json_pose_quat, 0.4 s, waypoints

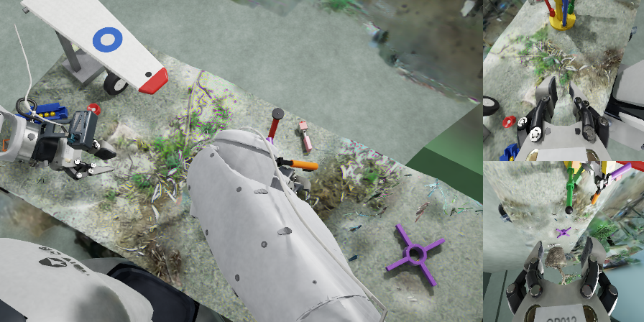R 362 -195 263, 25 -22 -94, 96 21 21, 74. L 316 165 111, 35 -73 -58, -90 -44 0, 22. Camera 176 -213 956, 30 17 -94, 48 -88 0
{"right": {"position": [0.362, -0.195, 0.263], "rotation": [0.172, 0.629, 0.758, -0.006], "gripper": 0.074}, "left": {"position": [0.316, 0.165, 0.111], "rotation": [0.243, 0.753, -0.472, 0.388], "gripper": 0.022}}

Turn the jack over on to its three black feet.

{"right": {"position": [0.395, -0.166, 0.236], "rotation": [0.269, 0.448, 0.851, -0.051], "gripper": 0.075}}
